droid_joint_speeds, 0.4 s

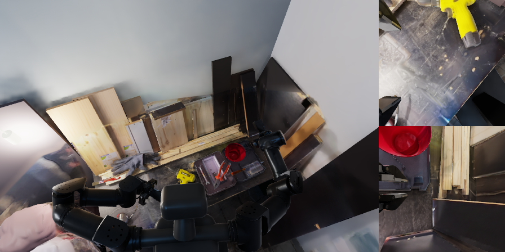R joints -42 -48 34 -68 -24 64 36, 543 -460 99, 36 14 -92, 33 -94 -2, 21. L joints -81 66 -121 -147 -12 52 -55, 265 199 114, 6 -7 -100, -85 52 -9, 107. Camera -89 -27 1395, 52 -2 -85, -6 -100 -2

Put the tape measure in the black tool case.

[0.00, 0.00, 0.00, 0.00, 0.00, 0.00, 0.00, 0.81, 0.02, 1.01, -0.28, -0.13, -0.29, -0.23, -0.01, 0.00]
